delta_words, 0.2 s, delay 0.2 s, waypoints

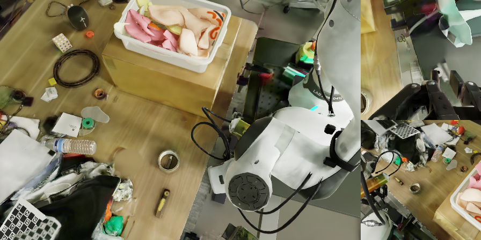R 197 742 183, 26 89 38, 84 -2 -54, 22. Camera 1033, 0 92 39, 100 0 0

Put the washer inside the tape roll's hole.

R left 4 down 3 near 9 tipnear 1 tipleft 2 open 1
